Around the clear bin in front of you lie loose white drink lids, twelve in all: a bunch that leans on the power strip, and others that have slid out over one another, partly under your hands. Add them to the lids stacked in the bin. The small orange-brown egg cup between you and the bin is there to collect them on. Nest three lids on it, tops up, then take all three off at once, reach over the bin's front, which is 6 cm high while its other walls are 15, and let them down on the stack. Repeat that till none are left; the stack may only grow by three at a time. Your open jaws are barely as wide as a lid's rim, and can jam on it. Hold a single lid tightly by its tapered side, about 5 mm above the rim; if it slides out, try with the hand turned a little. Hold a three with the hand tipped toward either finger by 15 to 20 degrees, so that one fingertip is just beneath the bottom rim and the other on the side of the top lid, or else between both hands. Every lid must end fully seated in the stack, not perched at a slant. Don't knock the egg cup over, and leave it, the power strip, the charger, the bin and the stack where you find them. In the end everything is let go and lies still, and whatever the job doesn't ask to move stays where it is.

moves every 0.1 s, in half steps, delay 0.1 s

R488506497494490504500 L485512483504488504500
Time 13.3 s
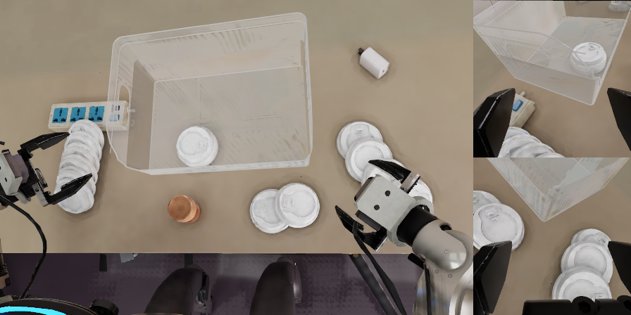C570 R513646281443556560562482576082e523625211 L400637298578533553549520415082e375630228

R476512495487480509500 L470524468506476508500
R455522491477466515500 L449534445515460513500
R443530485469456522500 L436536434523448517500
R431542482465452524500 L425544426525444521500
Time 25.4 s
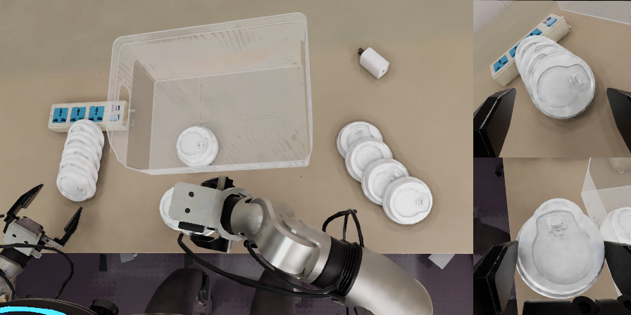C570 R451644272427567515520500598071e519618241 L380656283536533587574547452080e383636203

R500516508498504492500 L506506494
R504506506 L506506494
R502500506 L506504494
L504502496
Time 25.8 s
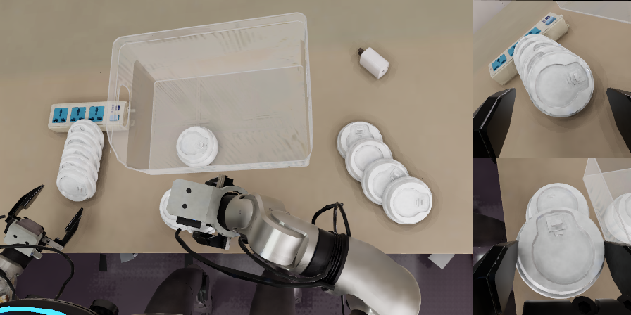C570 R451648273432571514522501598071e517619244 L380656283536533587574547451080e383636203

L502500496
hold
hold
hold
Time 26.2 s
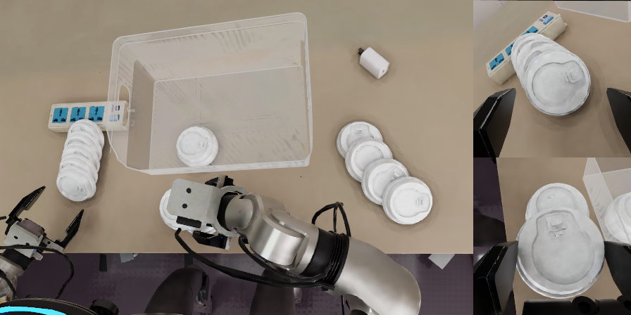C570 R451648273432571514522501598071e517619244 L380657282537533587574547451080e383636202

hold
hold
R474500508
R451500513
R433510516
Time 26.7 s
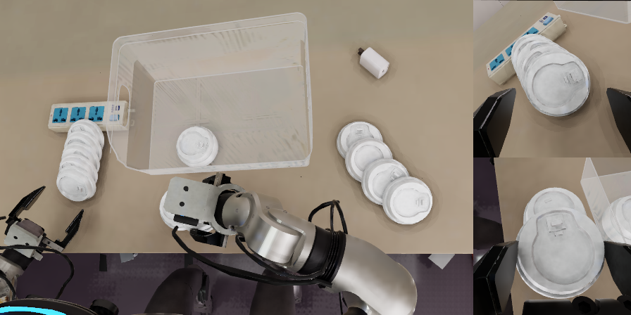C570 R448647275431570515522500598071e514619246 L380657282537533587574546451080e383636202

R435522516
R459534510
R484542507
R502540508
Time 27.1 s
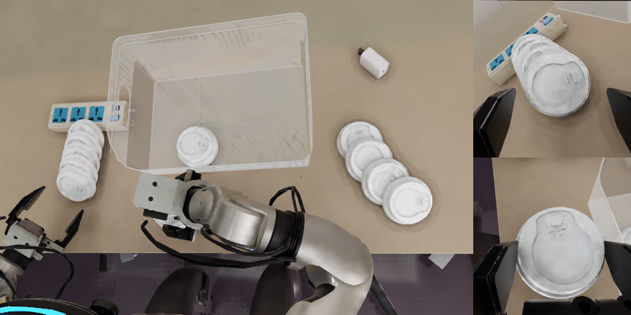C570 R438650276431571514521502598071e505623252 L380657282537533587574547451080e383635202

R500532502
R500518500502498500514
R500508500502498500512
R502504500502500500509
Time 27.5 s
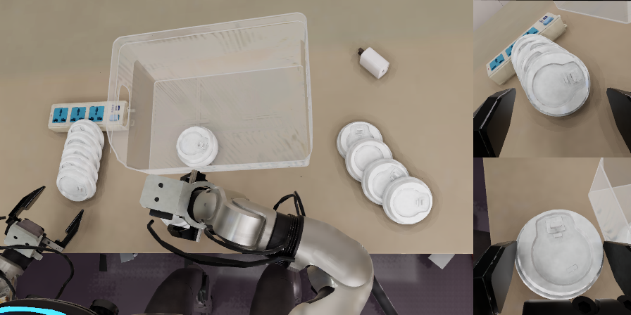C570 R437655277431571515522501598077e505625251 L380657282537533587574547451080e383635202

R502502500
R520492495490502495500
R535480490477502491500
R543486485455504489500
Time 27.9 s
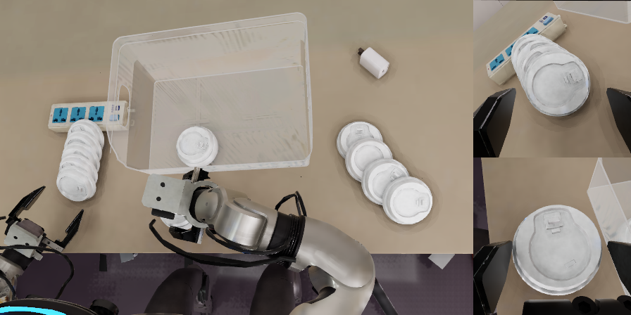C570 R440654277433573514523503597081e506624251 L380657282537533587574547451080e383635202

R541500486439508486500
R533508490443508487500
R525510490455506491500
R511508489474502496500
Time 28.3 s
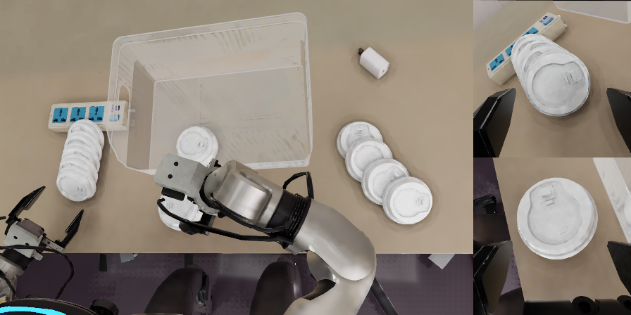C570 R446654276439579495528528592081e506618254 L380657282537533587574547451080e383635202

R504504494488502497500
R500500494
R498498494
R498496496
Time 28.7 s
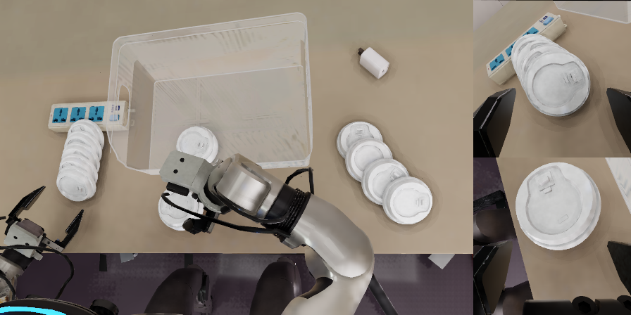C570 R448655276441580490530534589081e505617255 L380657282537533587574547451081e383635202

R496496496
R496496498
R498496500
hold
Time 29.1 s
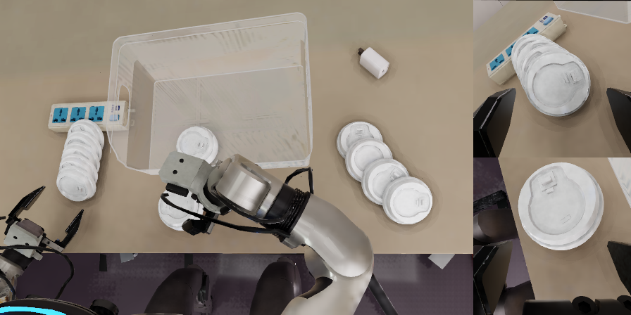C570 R447655275440580489529534589081e505617255 L380657282537533587574547451081e383636202

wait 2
R484510503 L503506512504494492500
R466520506 L505510522507490482500
R463522510 L508518532508488473500
R471518514 L508524534508488471500
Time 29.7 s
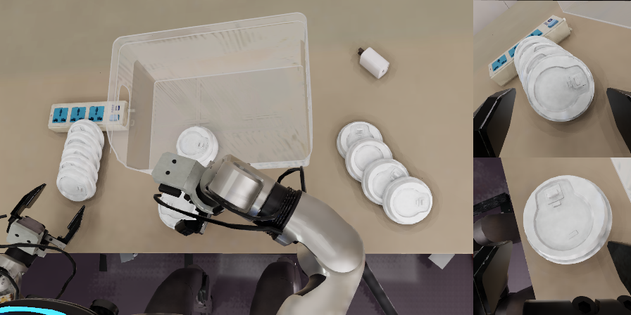C570 R443655275439578487528536589081e502618256 L380657285536528589578544455081e384638204

R479514515 L506526530505492482500
R479510513 L505528524501496490500
R489508511 L505520514
R496506508 L506514506
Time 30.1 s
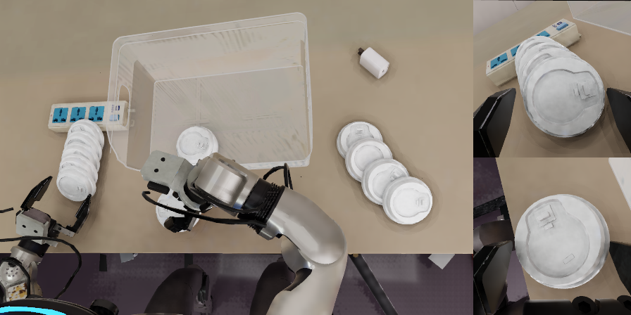C570 R438657276439578487528536589081e498619258 L381660290534522592584537460081e386641208

R502506506502500498495 L506506502498502500495
R502506504502500498495 L506504502498502500495
R500504502502500498492 L506504502498502500492
R502504502502500498492 L506504502498502500492
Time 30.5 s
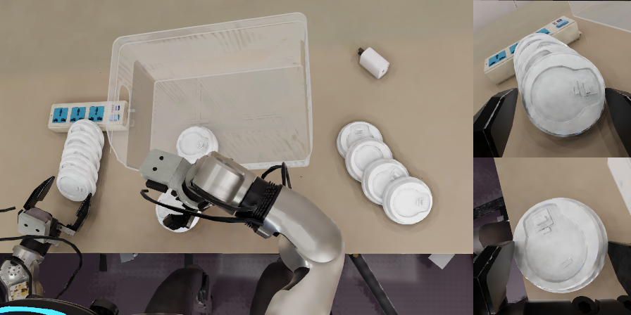C570 R438657277439578487528536589077e497619258 L381661290534522592584536460075e387642209

R502504502502500498492 L506502502500502502492
R504504502502500498495 L504500502500502500492
R506480506502502498495e506476506 L501476488496506502492
R506456508500502498506e507462510 L501454476492510504495
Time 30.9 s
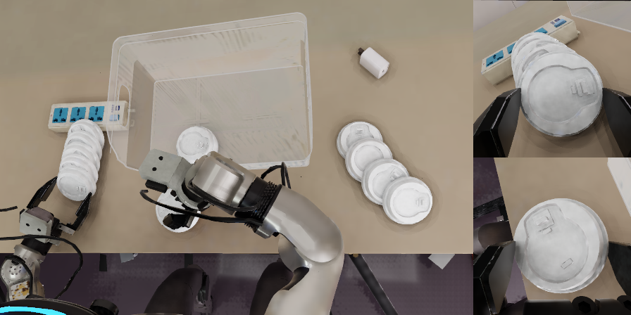C570 R438657278440579489529535589076e497618258 L381661290535523591584536459069e386641209

R522446529496512502500 L513438475487524509506
R535452550494520504500 L527442482479536511500
R560468591496536504500 L543456485473548516500
R569482614498544504500 L551470485467550516500
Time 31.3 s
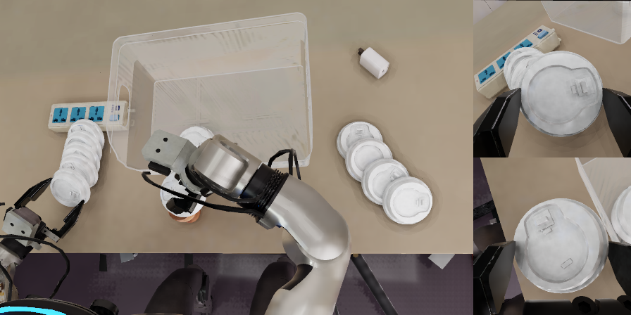C570 R443649284440580494537534587076e499611260 L385653286548536580572537441069e380634207

R564498602498540502500 L557482483465552516500
R553500579500530502500 L565486484465552516500
R529498542500516502500 L575494481465550516500
R511498517500506502500 L583496481463550518500
